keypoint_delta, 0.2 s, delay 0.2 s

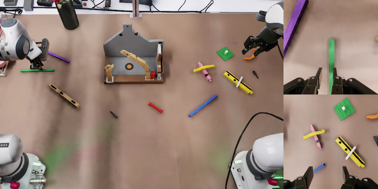R 521 886 669, -25 97 -1, 97 25 4, 61. L -560 1110 733, 1 100 1, 3 1 -100, 24. Camera 1147, 1 89 45, 100 -1 0

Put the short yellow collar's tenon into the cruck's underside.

R500500500504501500496499500 L497480492498500494498500503
